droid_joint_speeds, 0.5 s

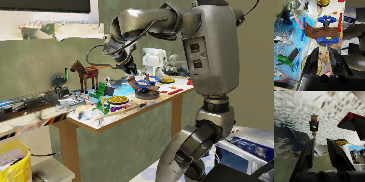R joints -12 -92 50 15 -106 1 -31, 213 -344 49, 49 22 -85, -41 91 0, 26. L joints -28 95 -34 -23 -53 13 -42, 221 127 120, 15 -70 -70, -98 -21 1, 22. Camera -363 749 302, 64 -71 -29, -74 -67 0

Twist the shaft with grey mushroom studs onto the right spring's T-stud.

[-0.20, 0.06, 0.08, 0.07, 0.00, -0.12, 0.00, 0.68, 0.00, 0.00, 0.00, 0.00, 0.00, 0.00, 0.00, 0.74]
